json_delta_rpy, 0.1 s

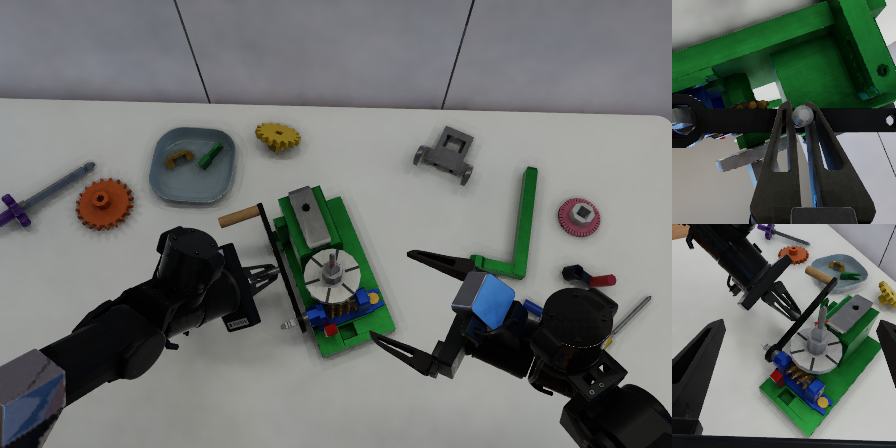R 246 -60 260, 42 88 -23, 90 -43 0, 96. L 322 105 85, 49 -55 -67, 87 36 34, 10. Camera 71 4 894, 38 1 -93, 3 -100 0

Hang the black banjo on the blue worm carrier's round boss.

{"right": {"grip": 1.00}, "left": {"position": {"x": 1.0, "y": -2.1, "z": -0.2}, "grip": 0.00}}
